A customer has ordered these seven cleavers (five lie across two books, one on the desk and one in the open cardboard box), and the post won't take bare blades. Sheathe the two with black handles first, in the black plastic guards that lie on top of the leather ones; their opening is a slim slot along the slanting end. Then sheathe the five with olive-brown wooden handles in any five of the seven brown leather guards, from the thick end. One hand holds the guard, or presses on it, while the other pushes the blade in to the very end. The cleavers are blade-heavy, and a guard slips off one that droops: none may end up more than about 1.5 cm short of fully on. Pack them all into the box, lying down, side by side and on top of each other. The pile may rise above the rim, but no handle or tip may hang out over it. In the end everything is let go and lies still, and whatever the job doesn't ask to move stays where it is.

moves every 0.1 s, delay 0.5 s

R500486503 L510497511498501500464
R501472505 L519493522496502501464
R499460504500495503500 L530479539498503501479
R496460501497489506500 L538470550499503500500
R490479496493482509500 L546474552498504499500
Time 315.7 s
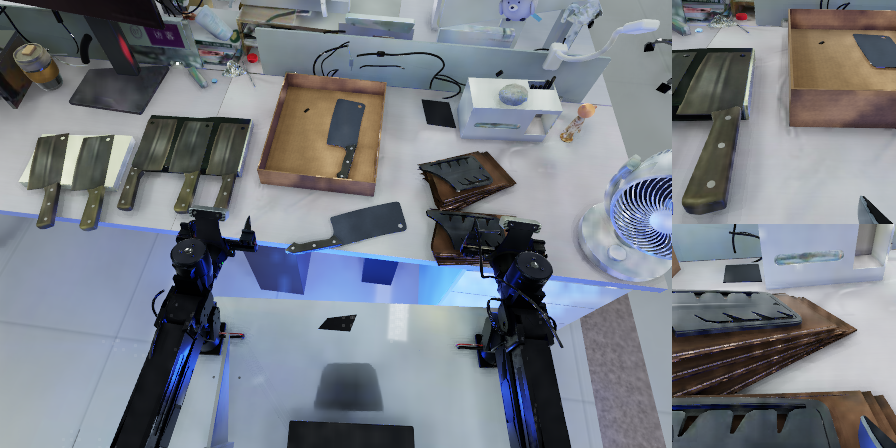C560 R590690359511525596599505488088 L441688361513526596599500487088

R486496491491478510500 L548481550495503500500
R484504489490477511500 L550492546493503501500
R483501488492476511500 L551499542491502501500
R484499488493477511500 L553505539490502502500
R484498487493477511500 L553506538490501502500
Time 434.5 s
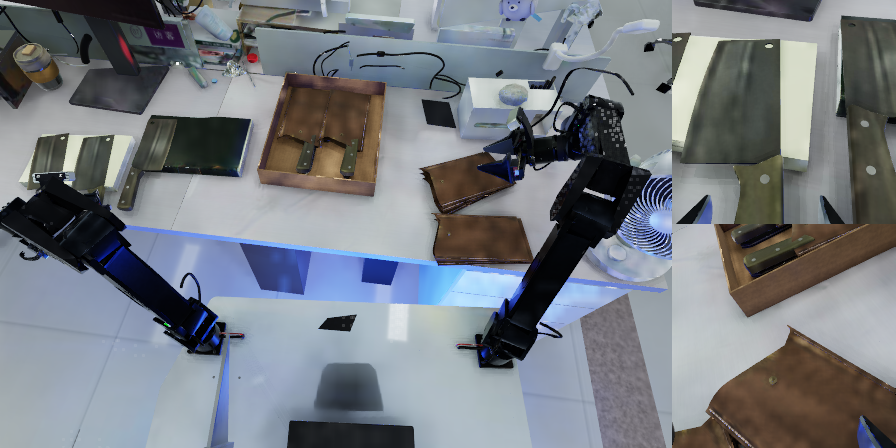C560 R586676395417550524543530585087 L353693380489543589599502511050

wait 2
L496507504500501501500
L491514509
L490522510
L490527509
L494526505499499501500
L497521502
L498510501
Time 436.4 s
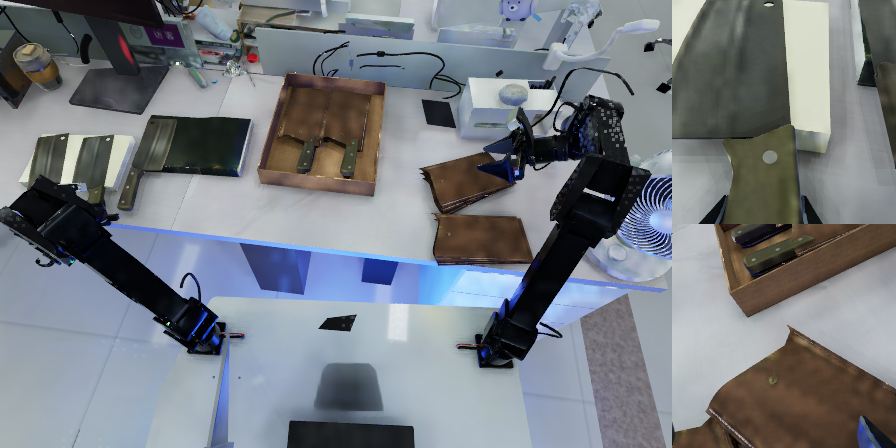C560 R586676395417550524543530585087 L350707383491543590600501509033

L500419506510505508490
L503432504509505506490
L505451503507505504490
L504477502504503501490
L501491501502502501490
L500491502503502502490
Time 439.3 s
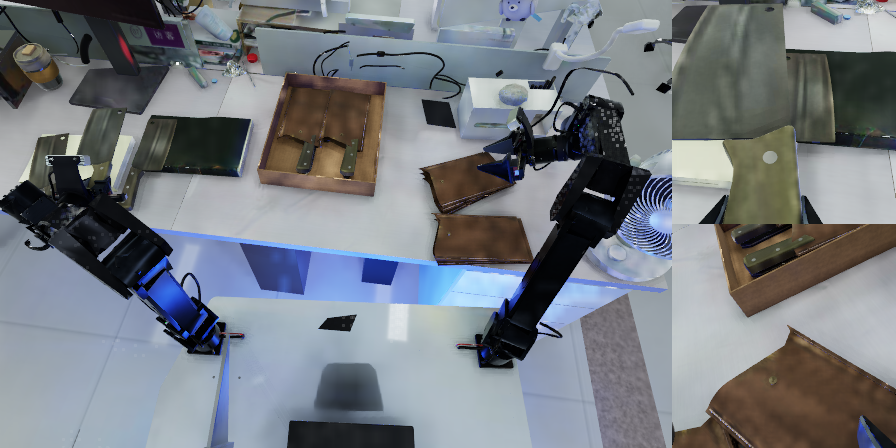C560 R586676395417550524543530585087 L373677378498543590600503500033

L569491485502522502490
L569491485502521501490
L568490485501520500490
L567490485500519501490
L566491485500519501490
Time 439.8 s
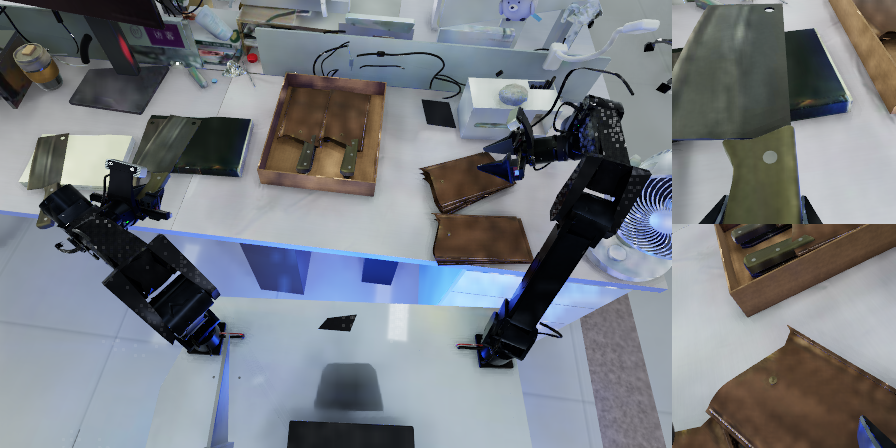C560 R586676395417550524543530585087 L404675371524547585595504471033

L564489487502518501490
L563486490504517501490
R496508499496501502500 L564481493505516500490
R491517497492502504500 L564478494505516499490
R485529496487503507500 L564481492503515498490
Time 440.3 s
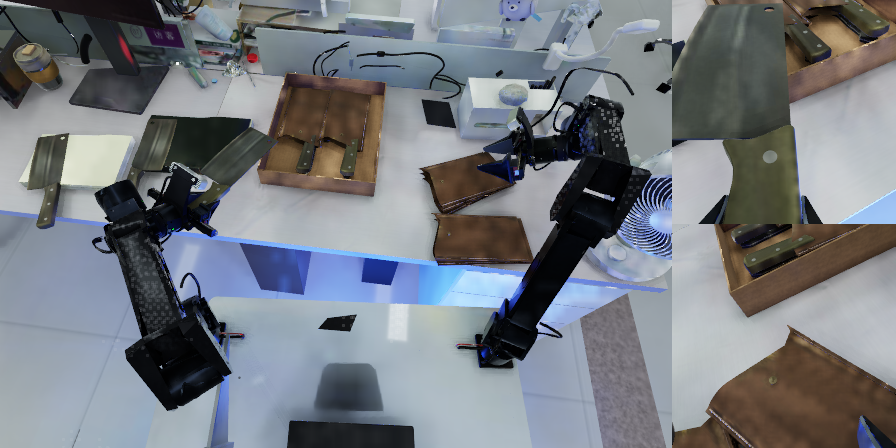C560 R586676395417550524543530585087 L435674364547552571581506442033

R483535496484504509500 L565482492503514498490
R486531498486504508500 L566484492503514498490
R490523499489503506500 L567483492504515497490
R495511500494502503500 L549504500505509496490
R498505500497501501500 L532526507505504495490
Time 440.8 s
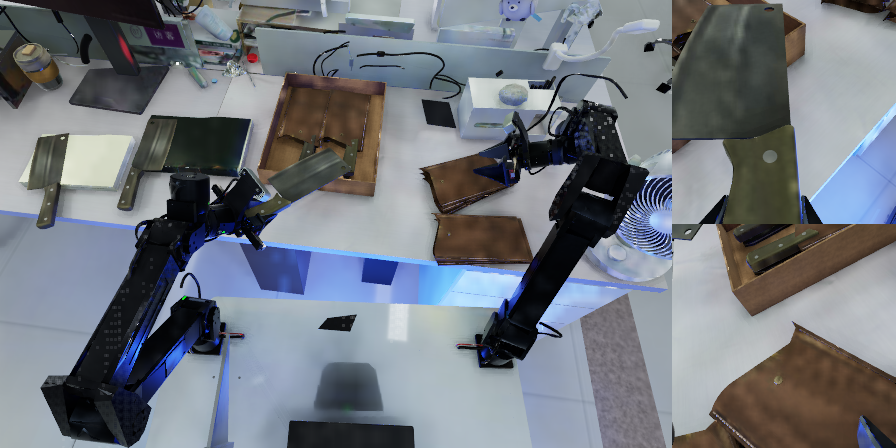C560 R584680393415548522542536583087 L466672358565556551559506419033

L526518515505499495490
L530496519506499494490
L525478518509500491490
L515475513509500492490
L508480508507500494490
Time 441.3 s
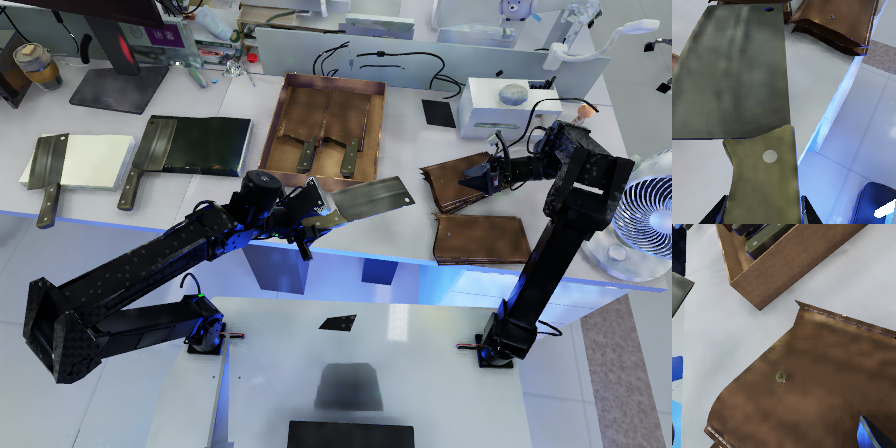C560 R578691391412544517541553574087 L492677353574560532538504407033

L507483507505500495490
L507483507505500495490
L507483506505500495490
L507484506505500495490
L507484506505500495490
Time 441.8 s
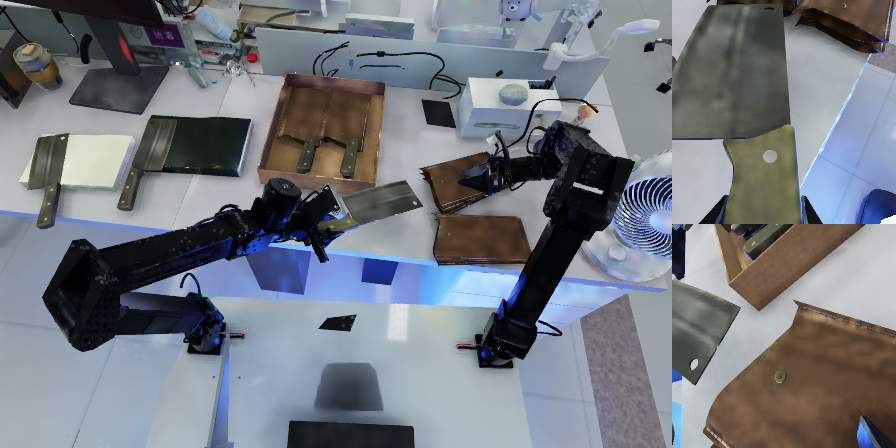C560 R578691392412544518542554573087 L498684356573559533539503408033

L507484507506500495490
L506483507506500495490
L506483507506500495490
L507484506506501495490
L507483506506501495490
L513484508505501495490
L519485511504501494490
L522485512503501493490
L523482512504501492490
L515485507504501494490
L508489504503501496490
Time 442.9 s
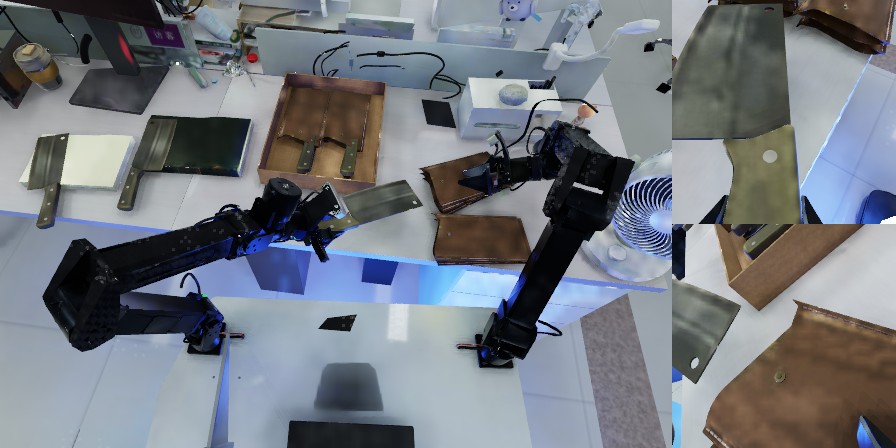C560 R578691391412544518542554573087 L499684356573559533539503408033

L505489504503501497490
L505488504503501496490
L507486504504501496490
L508485504505501495490
L507485505505501495490
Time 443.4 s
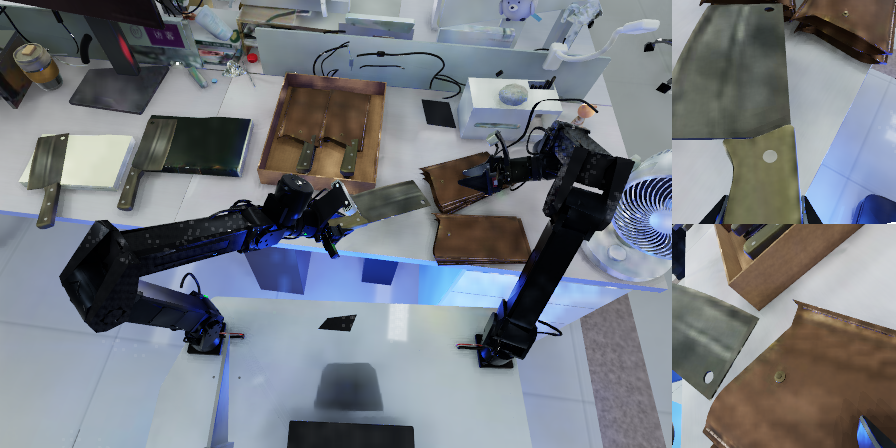C560 R578691391412544518542554573087 L504685358574560531539501408033

L507484506505501495490
L507484506505501495490
L507485505505501495490
L507485505505501495490
L507484505505501495490
L507484505505501495490
L507485505505501495490
L507485505505501495490
L501480502506501494490
L494476498507502494490
L506476506507501493490
L522480514507500492490
L519486512505500494490
L510487507504500496490
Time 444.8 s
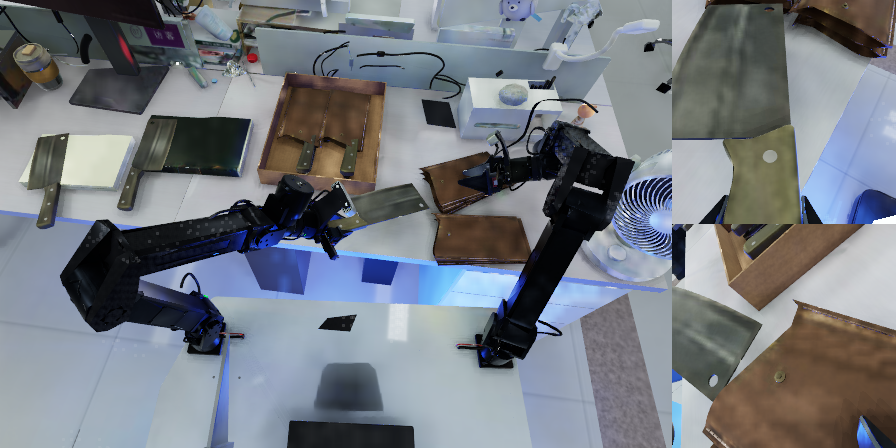C560 R578691391412544518542554573087 L503686358573561530539500408033

L505486506504500496490
L505487506505500496490
L506486506505500496490
L506485506505500496490
L506485506505500496490
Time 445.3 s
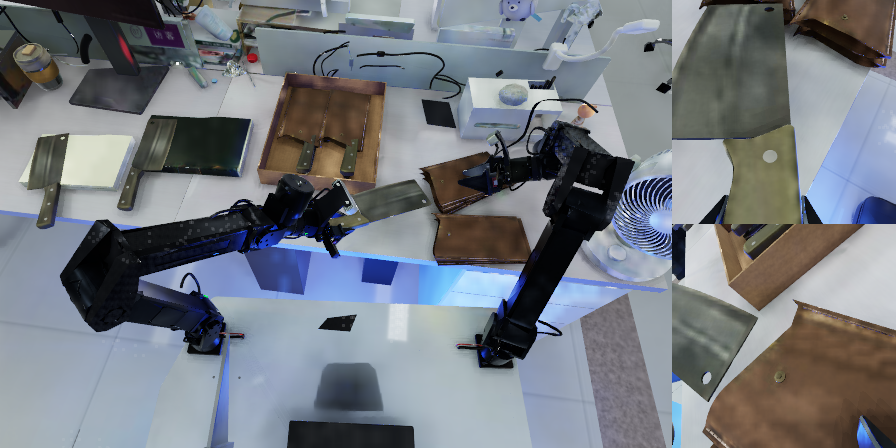C560 R578691391412544518542554573087 L504685358574559531539500408033

L506485506505501495490
L507485506505501495490
L507484505505501495490
L507484505505501495490
L507484505505501495490
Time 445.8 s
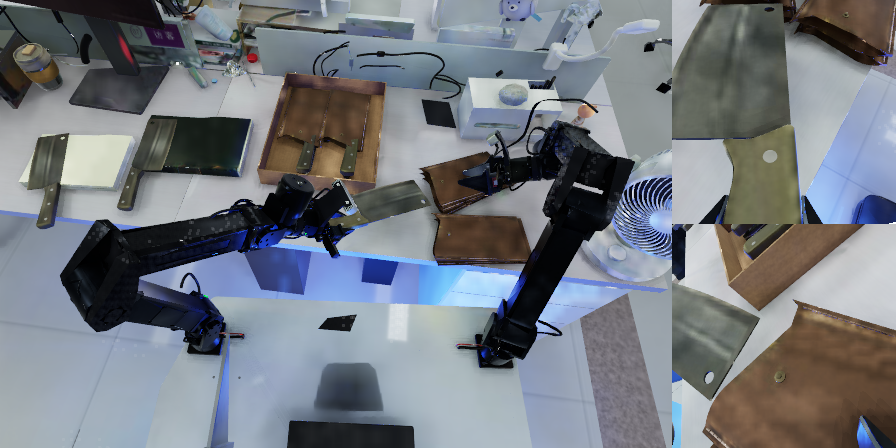C560 R578691391412544518542554573087 L504685358574560531539500408033

L507484505505501495490
L507484505505501495490
L507485505505501495490
L505489503504501497490
L502494501
L501497501
L501498501
L501498501
L501498501
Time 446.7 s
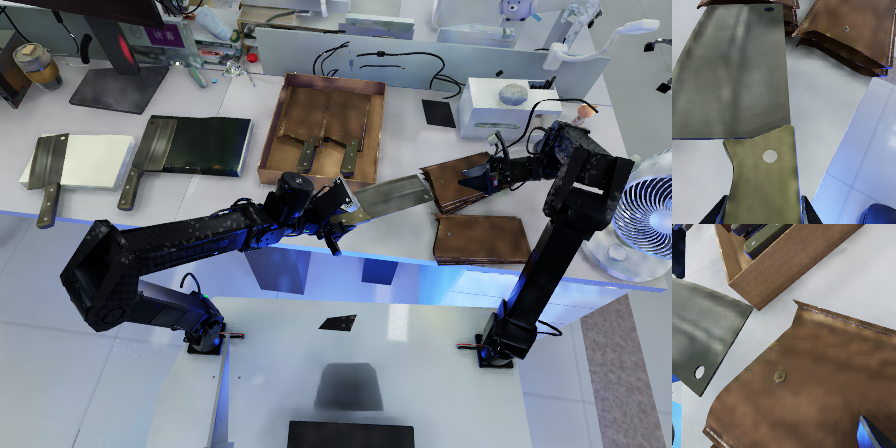C560 R578691391412544518542554573087 L505683359575557533539502408033

L501498501
L501498501
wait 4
L492502496499500501490
L485504492498500502490
L487507491497500502490
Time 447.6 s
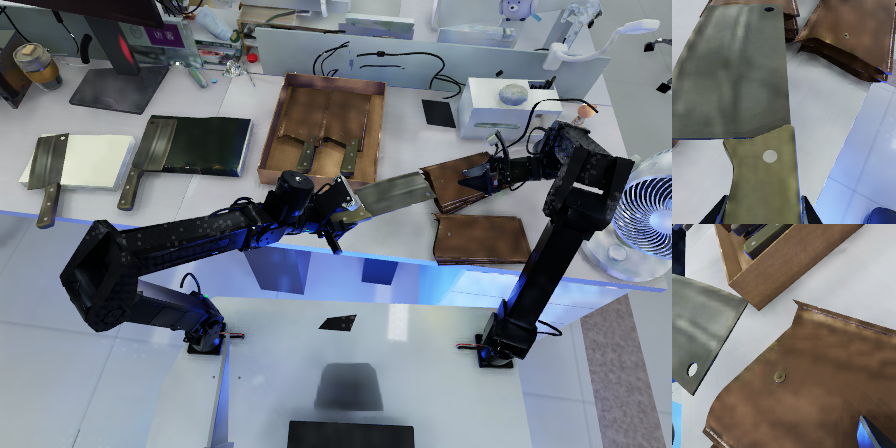C560 R578691391412544518542554573087 L505682360576556533539503408033

L492511493496500503490
L501510497497500502490
L508508501
L507505502
L503500503
L500499503
hold
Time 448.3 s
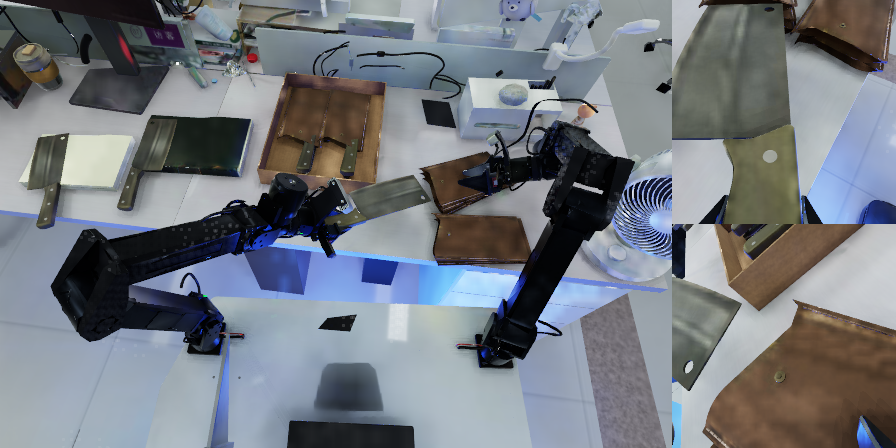C560 R578691391412544518542554573087 L502682358575558533538502408033

hold
hold
R510503506497502495500 L504502504
R519507512495505491500 L509502507
R528510516493506486500 L513501508
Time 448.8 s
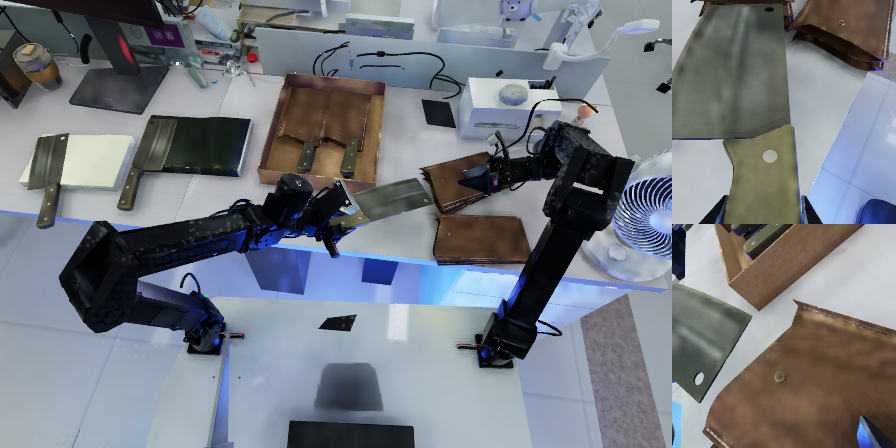C560 R578691391412544518542554573087 L504684358575558531538501407033

R532512518491507483500 L515500508
R523517512492505487500 L516501507
R513521505495504491500 L515502508
R506521498494501494500 L519503509501499499490
R504518495494500495500 L523504511
R503514493494499495500 L526504512
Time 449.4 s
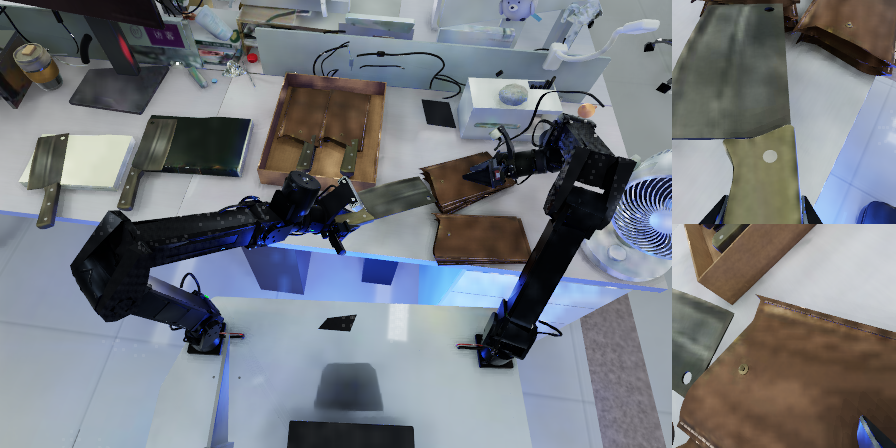C560 R584693396418555519551553568087 L508685361574559532538501408033

R504515493494499495500 L526503513
R504516492493499495500 L525503513
R504517491493499495500 L525504513
R503516491493499495500 L525503513
R503515492493499495500 L525503513
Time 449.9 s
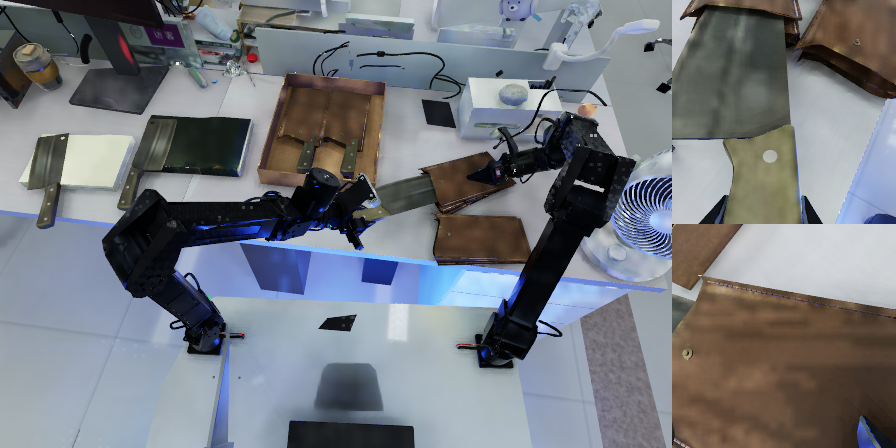C560 R589698398424562519559552562087 L517687365574559532538501408033

R503515492493499494500 L524505512500498500490
R503515491493499494500 L523507510499498501490
R504516491493499494500 L523508510
R504516492493499494500 L522509510499499502490
R504515492493499494500 L522508511
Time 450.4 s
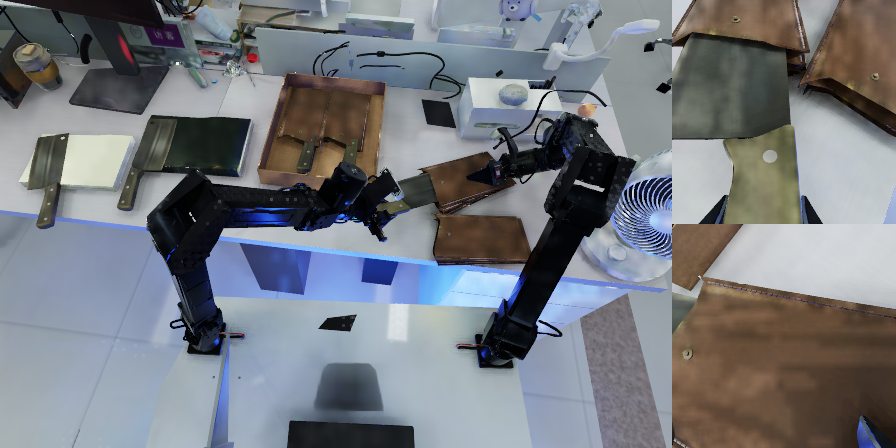C560 R589698398424562519558553562087 L530690371574559532538501408033

R504515491493499494500 L522507511
R504515491493499494500 L518507509
R503516491493499494500 L515507507
R503515491493499494500 L513506506
R504515491493499494500 L512506505
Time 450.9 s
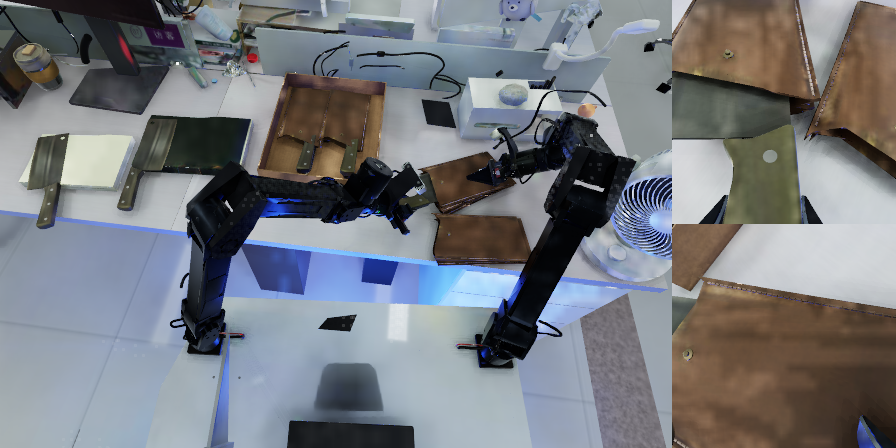C560 R589698398424562519558553561087 L542694377574559532539501408033

R504515491493499494500 L511506505
R504515491493498494500 L511505505
R504515491493498494500 L507503503500500501490
R502516490493498495500 L504501502501500499490
R502503495497499497500 L502500501
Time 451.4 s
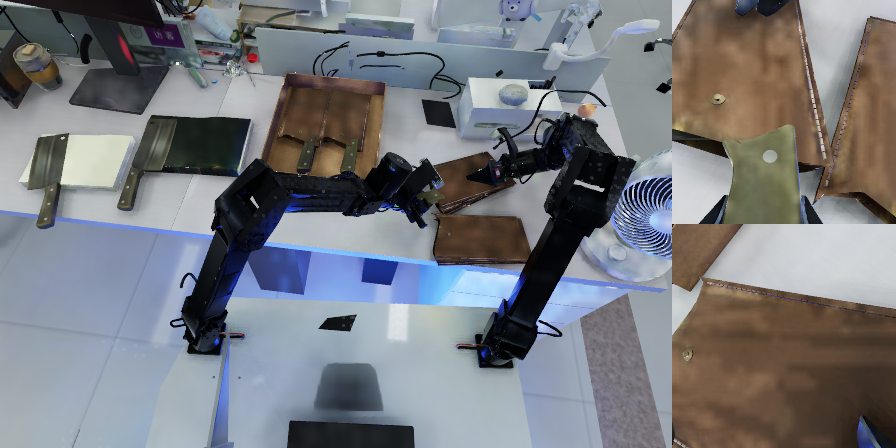C560 R589698398424562519559553561087 L552696382574559532539501408033

R502490501501499498500
R505480501
R507471502
R505481499
R503494497
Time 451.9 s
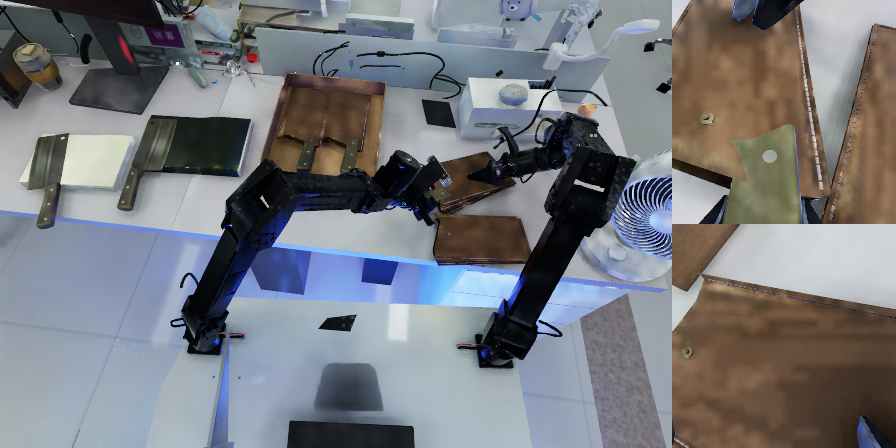C560 R589698399424562520559552562087 L556696383574559532539501408033

R502500498
R503501499
R503501499
R503501499
R503501499
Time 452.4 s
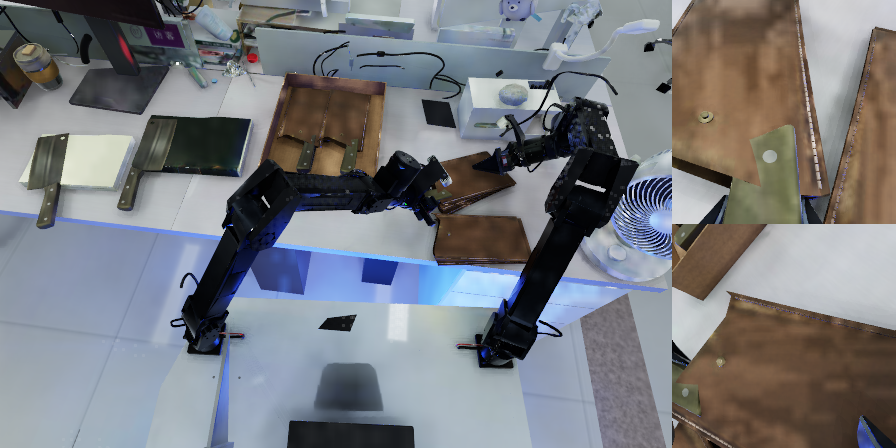C560 R590690400425563519559552562087 L556696383574558532539501408033

R503501499
R503501499
hold
hold
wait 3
R504481499502500499500 L503484502503500494490
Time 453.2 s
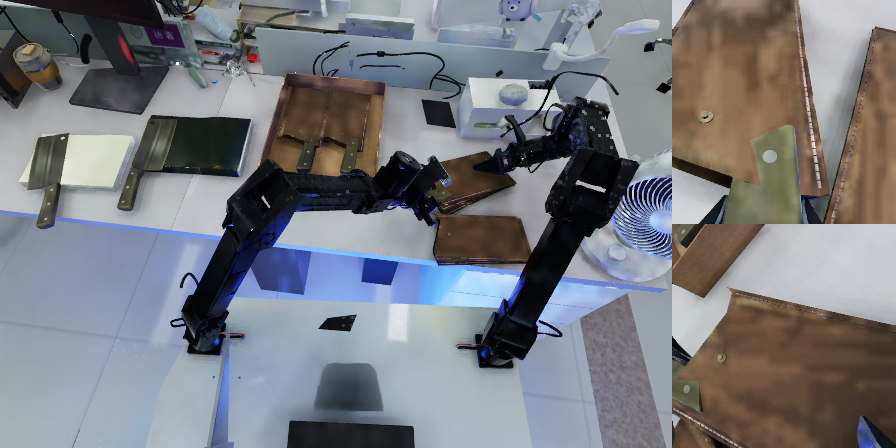C560 R591690400425563519559551562087 L556696383574558532539501408033

R507462498503500499500 L507468504506500488490
R511450494509500495500 L506458507508500484490
R511447489514500492500 L505451509510499482490
R512450489517500490500 L496445512509496482490
R512455490517500490500 L485443516508493484490
R509467493513500492500 L484450516507493487490
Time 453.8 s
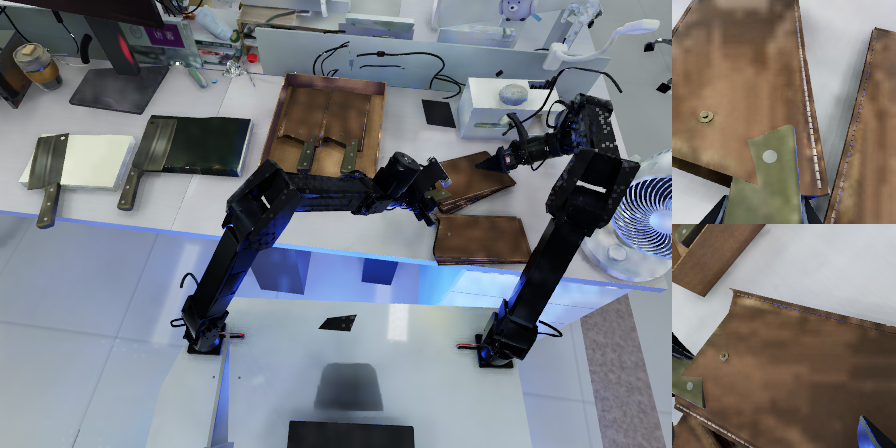C560 R591688400426564519559550563087 L556696383575558533539501408033

R506476495510499494500 L488458513506494489490
R503488498506499497500 L495482506502498495490
R500495499 L500500499498501499490
L501503498
hold
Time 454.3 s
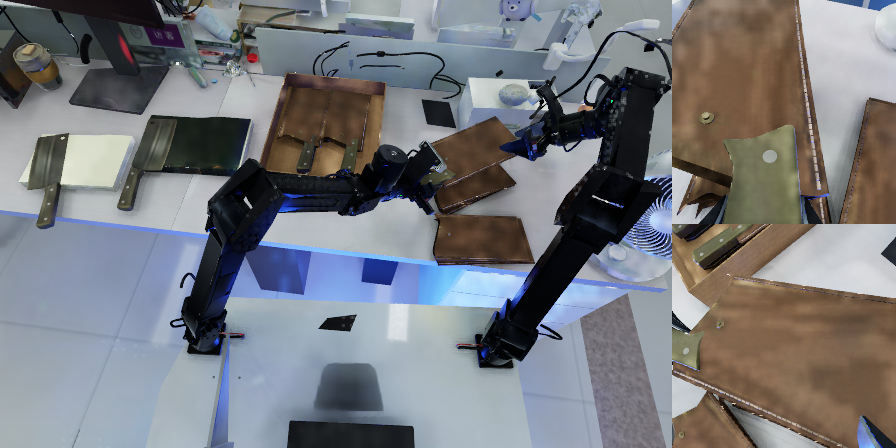C560 R598663396434567535565526571087 L554680387583537542544504410033

L501497501
L502495501
L502495501
L502495501
L502495501
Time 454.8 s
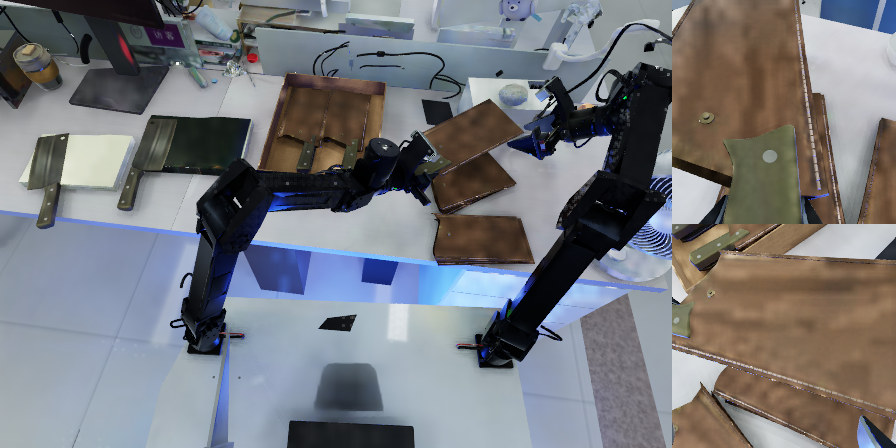C560 R600659395437567539565519573087 L551676388582534546547504412033

L501495501
L501495501
L501495501
L501496501
L501496501
L501496501
L501496501
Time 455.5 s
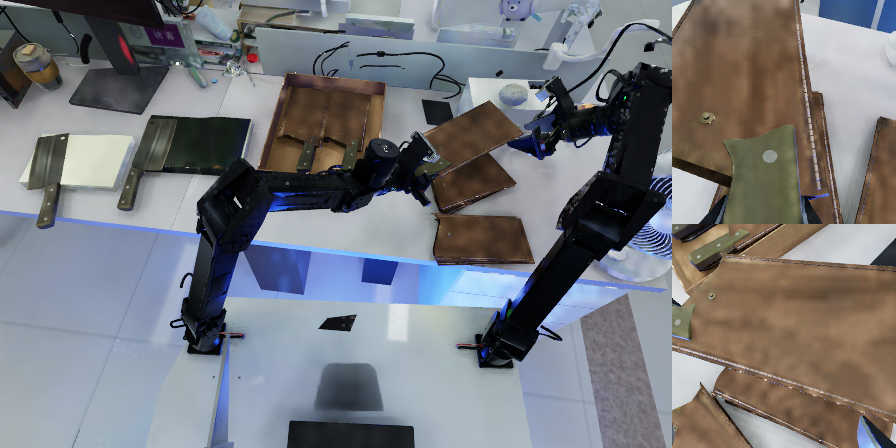C560 R600659395437567539565519573087 L551676388583534545547503412033

L501496500
L501496500
L501496501
L501497501
L501497501
L501497501
L501497501
L493495508501495498490
L485493515502490497490
L473495525501482498490
L464495532501476499490
L459494534500474499490
L458495533500474499490
L457501530498475501490
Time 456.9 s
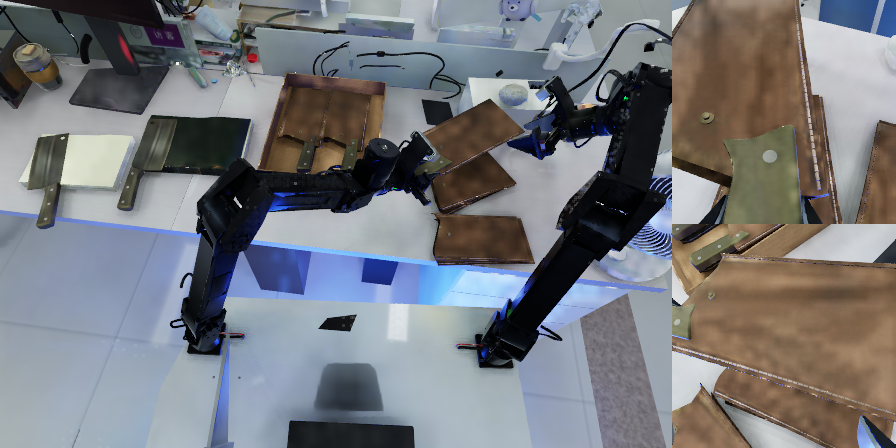C560 R600658395436566540565519573087 L551676389582533546548503413033

L455507528497474503490
L456509528497474504490
L456509530497474504490
L455510531498473503490
L454513530498473503490
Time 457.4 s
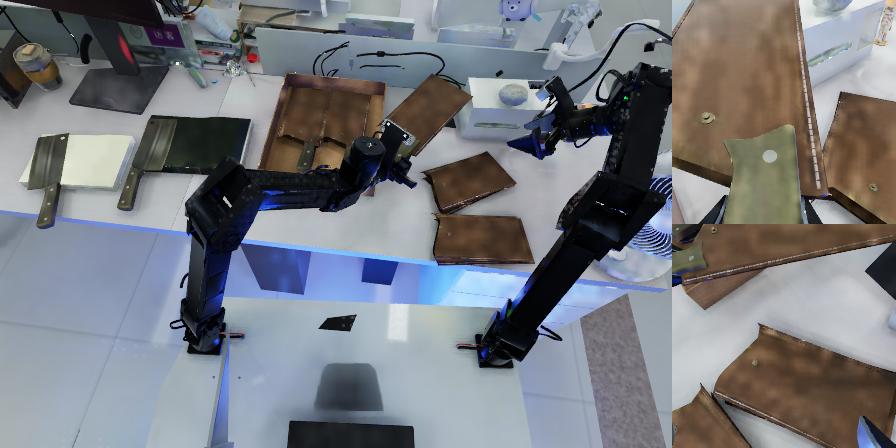C560 R600658395436566540565519573087 L535676401561533572575503434033

L458530527496476503490
L463544525495480502490
L475546517490488504490
L485539510486493506490
L489536501483497507490
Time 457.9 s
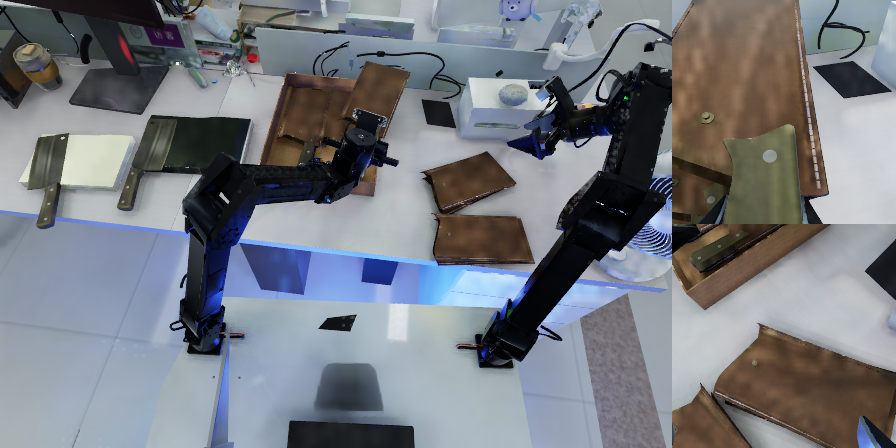C560 R600658395436566540565519573087 L519679413530536588594503467033

L490543493481499509490
L489535492486498509518
L489528490490499507518
L488527489491499507514
L488526489491499508500
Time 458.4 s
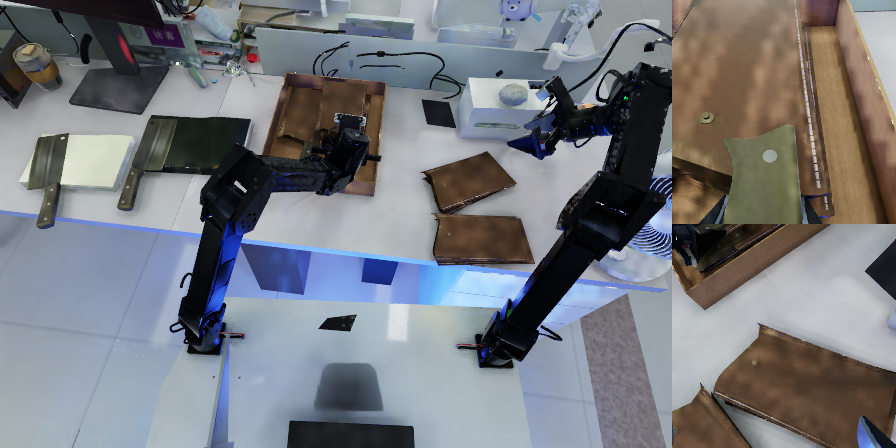C560 R600658395436566540565519573087 L508695422511549586599504485033

L488526489491499508500
L488525489492499508500
L488525490492499507500
L487517487491499508500
L486508484489499509500
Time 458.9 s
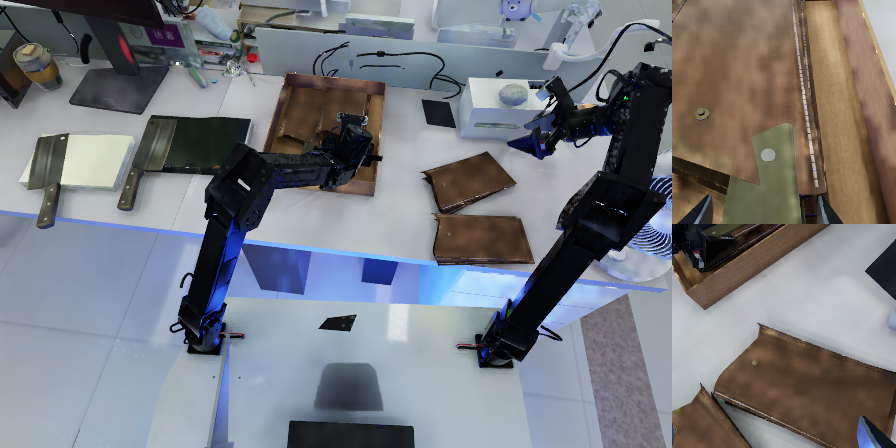C560 R600658395436566540565519573087 L509697423511555583599504484049

L486493485490499509500
L488478488493499507500
L489490490494499506500
L490508491494499507500
L490521490492499508500
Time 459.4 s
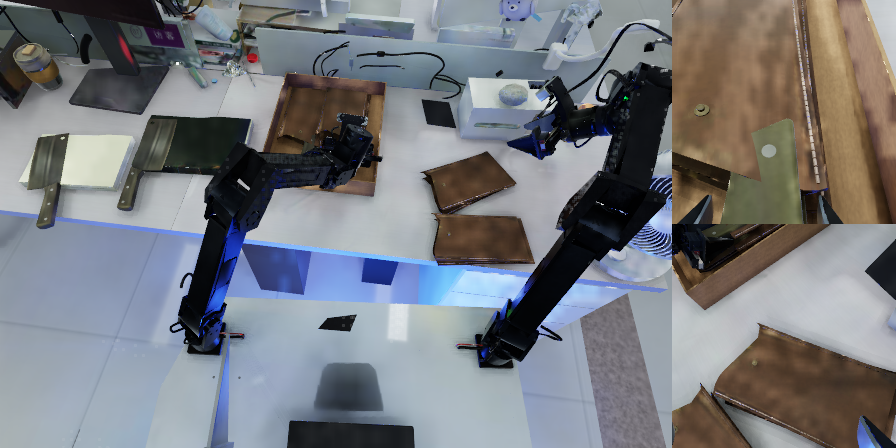C560 R600658395436566540565519573087 L509697422510557582599505484049

L490522490493499508500
L490522490493499507500
L489522491493499507500
L489522491493499507500
L490522490493499507500
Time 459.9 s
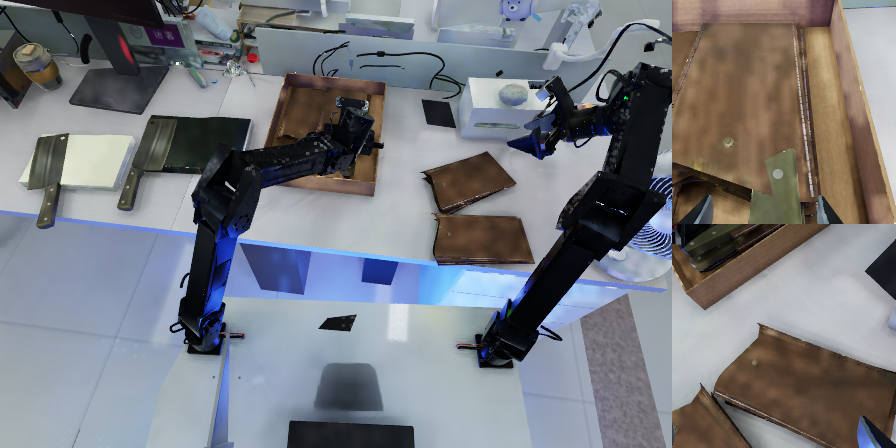C560 R600658395436566540565519573087 L509685422511557582599504484049

L490522490493499507500
L490522491493499507500
L490522491493499507500
L490522490493499507500
L490522490493499507500
L490522491493499507500
L490522491493499507500
L500500500500500500500
hold
L497506497
L492516493495499505500
L491518492494499506500
L492518492494499506500
L491518492493499507500
L491518492493499507500
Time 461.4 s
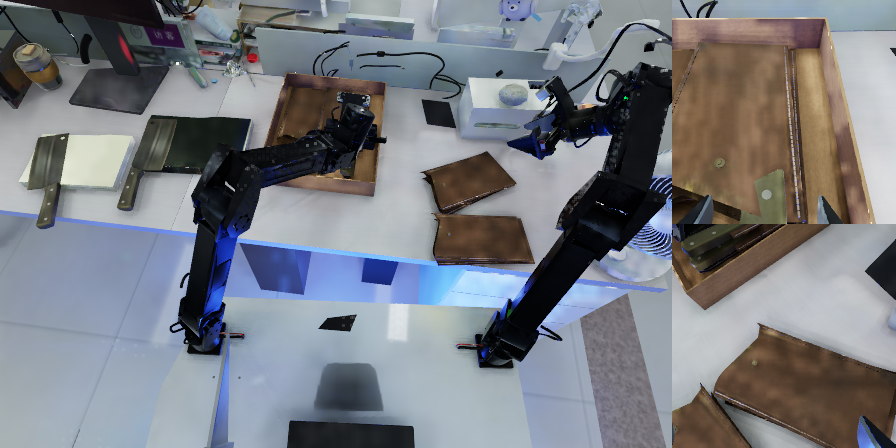C560 R600658395436566540565519573087 L511682423514552584599500483049

L491519492493499507500
L491520491493499507500
L491520491494499506500
R491503488499502503500 L479519488494499507500
R483506476498503505500 L468518485494499507500
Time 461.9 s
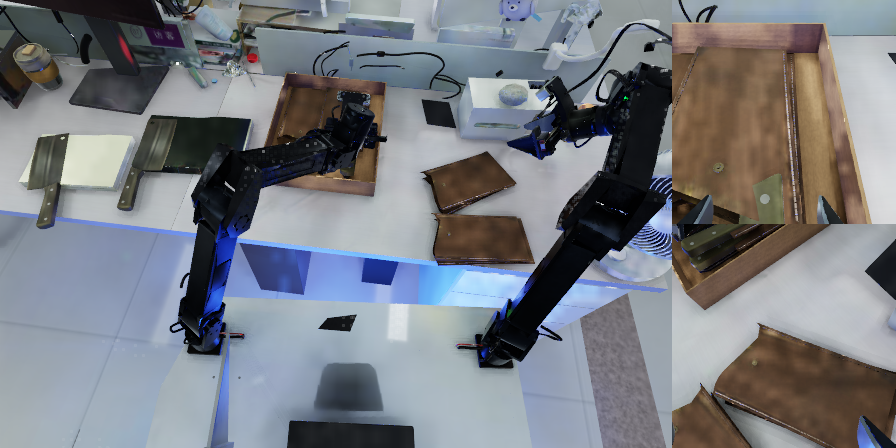C560 R600658395436566540565519573087 L511681424514552584599500483049

R477511462498505508500 L450517483494498506500
R474518453497507511500 L437519483495497506500
R473522448496508512500 L431521482495497506500
R473522448497508512500 L431521481495497505500
R473520448497507512500 L432521480495497505500
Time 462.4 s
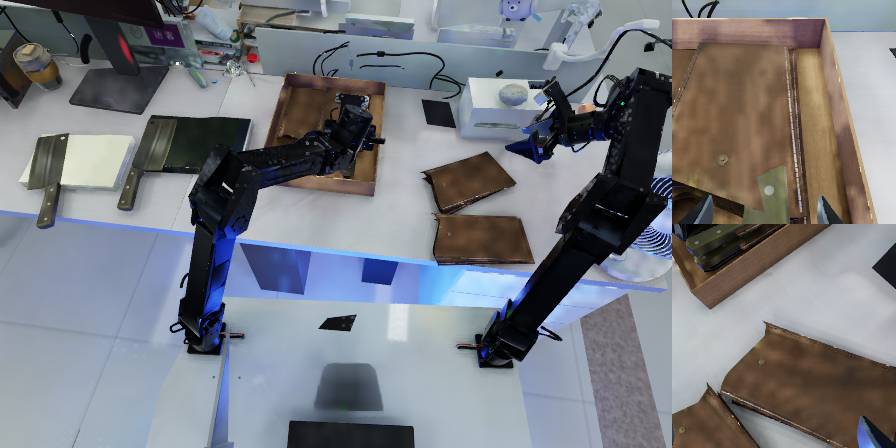C560 R597660392435565539566521572087 L509682422514552584599500483049

R473519449497507513500 L433522480494498505500
R480516460497505510500 L434523479494498504500
R486513471498503508500 L435524479493498504500
R493507486499501504500 L436524479493498503500
R497501495 L437524478493498503500
